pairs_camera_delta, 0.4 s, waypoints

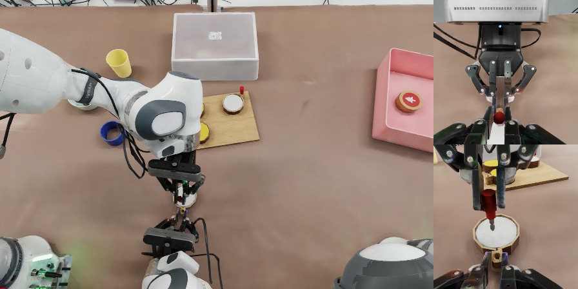R -104 212 826, 11 -54 84, 99 12 -6, 14. L -104 151 767, -8 88 47, -99 -12 5, 14. Camera 867, 0 -37 -93

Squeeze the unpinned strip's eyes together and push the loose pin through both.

R: position x=+0 y=+0 z=+0 grip=-13 | L: position x=+2 y=+23 z=+2 rotation rx=+0.0 ry=-0.1 rz=+0.1 grip=-14
